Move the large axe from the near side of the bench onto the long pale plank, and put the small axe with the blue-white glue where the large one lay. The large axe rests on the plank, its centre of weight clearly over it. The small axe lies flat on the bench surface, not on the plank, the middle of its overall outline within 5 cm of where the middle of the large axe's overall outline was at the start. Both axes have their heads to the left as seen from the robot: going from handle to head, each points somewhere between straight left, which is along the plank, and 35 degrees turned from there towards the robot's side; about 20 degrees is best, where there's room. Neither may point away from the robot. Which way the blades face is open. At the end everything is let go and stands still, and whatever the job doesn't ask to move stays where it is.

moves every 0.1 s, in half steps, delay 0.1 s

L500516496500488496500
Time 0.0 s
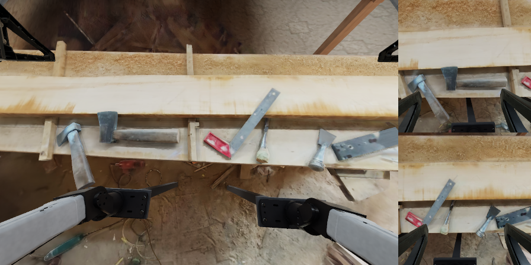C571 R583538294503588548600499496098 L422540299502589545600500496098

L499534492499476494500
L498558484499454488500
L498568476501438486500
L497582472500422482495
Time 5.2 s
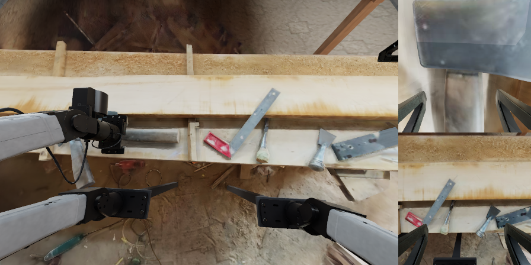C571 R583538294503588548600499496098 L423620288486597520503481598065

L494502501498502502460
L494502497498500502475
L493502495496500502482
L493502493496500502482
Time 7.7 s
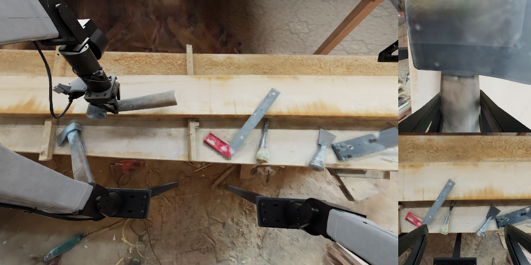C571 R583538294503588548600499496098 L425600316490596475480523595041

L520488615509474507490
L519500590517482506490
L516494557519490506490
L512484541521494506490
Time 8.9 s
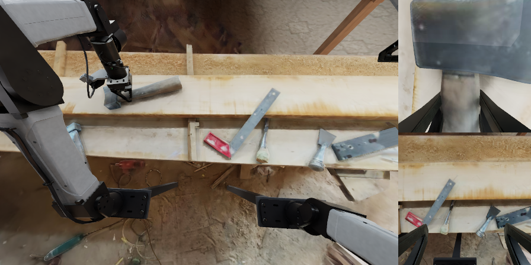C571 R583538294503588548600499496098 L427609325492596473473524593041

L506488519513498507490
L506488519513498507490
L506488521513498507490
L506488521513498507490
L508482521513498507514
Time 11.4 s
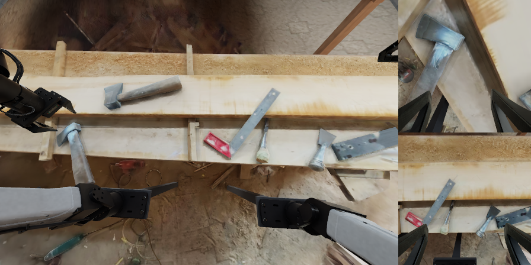C571 R583538294503588548600499496098 L380598291486599500554507584074

L441532450514580495500
L457524468514570497500
L470522481514560497500
L490512501512544497500
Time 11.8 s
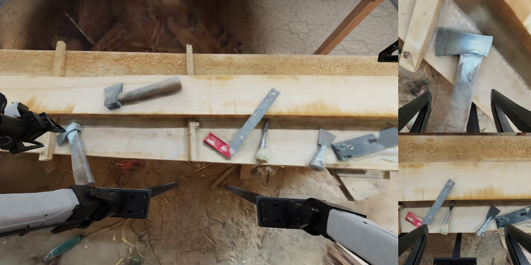C571 R583538294503588548600499496098 L369604281489599507577504564074

L503506512510528495500
L510500519510518497500
L508498517510510497500
L506498517510506497500
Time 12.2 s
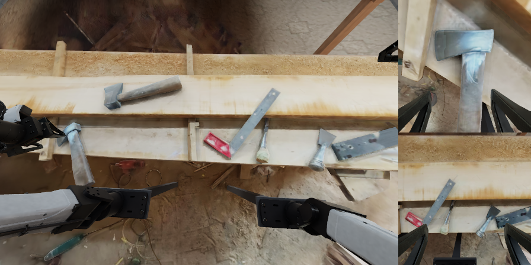C571 R583538294503588548600499496098 L369605280491599509584503555074

L506498516510502497500
L506498516510502497500
L506498516510500497500
L506498516510500497500
L506498516508500497500
L506498516508500497500
L506498516508500497500
L504496516510500499500
L504496516510500499500
L506496516508500499500
L506496516508500497500
L505496514508500497500
L506496516508500499500
L506496516508500499500
L506496516508500497500
L506496516508500497500
L506496516508500499500
L506496516508500499500
L506496516508500497500
L506496516508500497500
L508510515510500499500
L512524517510502499500
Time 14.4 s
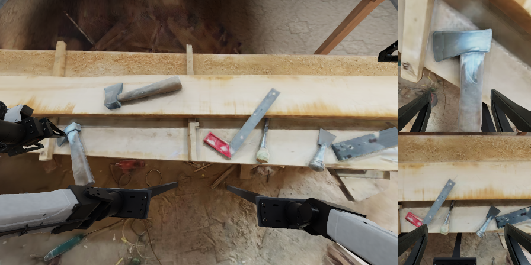C571 R583538294503588548600499496098 L368606280491599510584502554074

L516536516508502497500
L518542518506502495500
L514544521508502495500
L514544523508502495500
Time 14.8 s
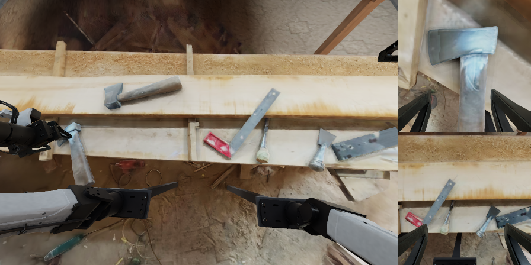C571 R583538294503588548600499496098 L369614280491599510584502554074

L513542525508502495500
L513542527508502495500
L511540527508502497500
L509542525506500497500
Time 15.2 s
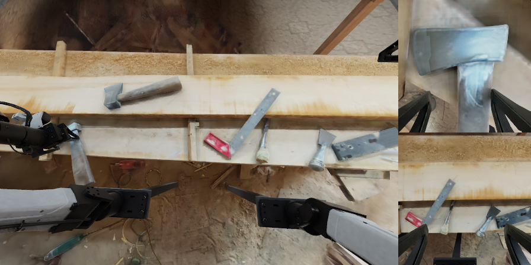C571 R583538294503588548600499496098 L369618282492599512585501553074

L508544521
L506550521
L506548521502500496460
L517526506499498494460
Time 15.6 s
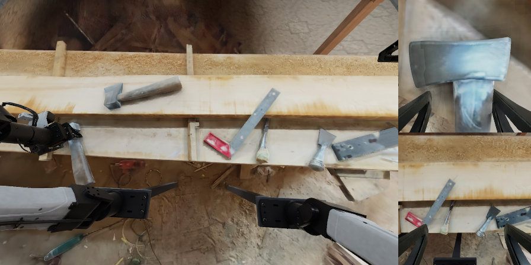C571 R583538294503588548600499496098 L368624284492599513585500552052

L515504511502498498470
L509504509502496498481
L509504507502496498481
L507504507502496498481
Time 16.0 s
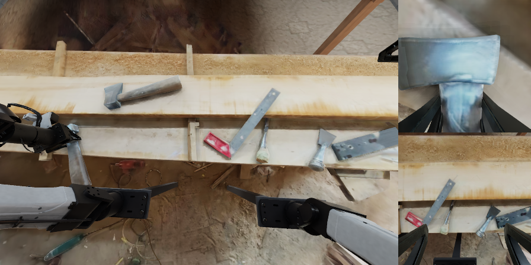C571 R583538294503588548600499496098 L369624284492599513586500552042

L507504507
L507504507
L507504507
L507504507
L507504507
L507504505
L507504505
L507504505
L497486510
L488466517
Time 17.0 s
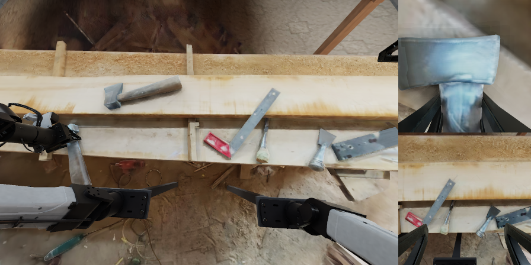C571 R583538294503588548600499496098 L369624284492599512585500552042

L483430528504480502490
L480394538509464507490
L493372551512446515490
L500350562519434524490
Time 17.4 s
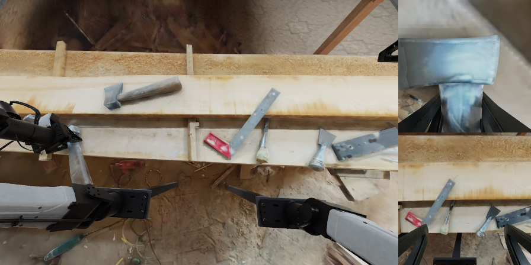C571 R583538294503588548600499496098 L375618283500600501575499567042

L527362564521426528490
L550390555521420526490
L572430537516418520490
L586460519514414517490
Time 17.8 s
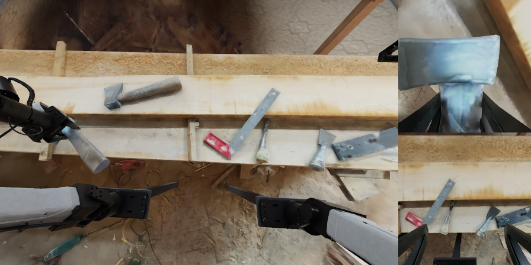C571 R583538294503588548600499496098 L385608290492600502552502585042

L591480509511412513490
L587486509512410515490
L582496514514412517490
L578504520516412516490
